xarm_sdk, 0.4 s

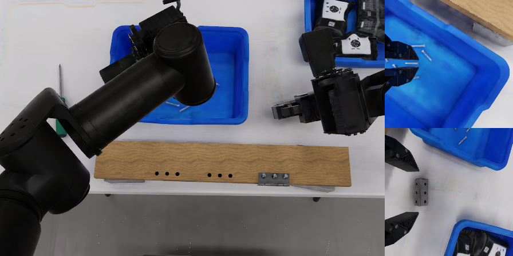R 451 -171 64, 33 10 -94, 28 -96 0, 80. L 499 102 45, 1 -1 -100, 85 52 0, 13. Camera 152 5 854, 29 6 -95, 4 -100 -5
right.set_servo_cartesian([451.2, -170.7, 63.8, -179.9, -20.2, 16.3])
right.set_gripper_position(650)
left.set_servo_cartesian([498.7, 102.3, 44.8, -179.9, 0.9, 121.5])
left.set_gripper_position(108)

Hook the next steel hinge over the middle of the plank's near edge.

right.set_servo_cartesian([455.0, -169.6, 47.4, -179.8, -20.2, 16.4])
right.set_gripper_position(649)
left.set_servo_cartesian([498.8, 102.5, 44.7, -179.9, 0.9, 121.5])
left.set_gripper_position(111)
